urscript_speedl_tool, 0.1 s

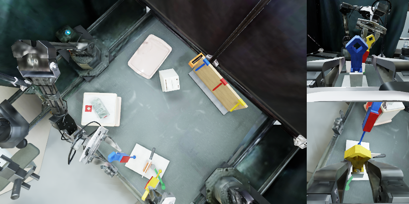R -15 689 -242, -46 75 47, 42 -28 86, 22. L -148 693 -116, 87 -14 -48, -49 -3 -87, 53. Camera 885, 0 99 14, 100 0 0

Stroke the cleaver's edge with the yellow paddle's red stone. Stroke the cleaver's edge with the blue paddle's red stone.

speedl(in_tool([-0.071, 0.060, -0.072, 0.17, 0.54, 0.32]), a=5) # right
rq_move(255) # right
speedl(in_tool([0.011, 0.002, -0.001, 0.00, -0.11, -0.02]), a=5) # left
rq_move(29) # left
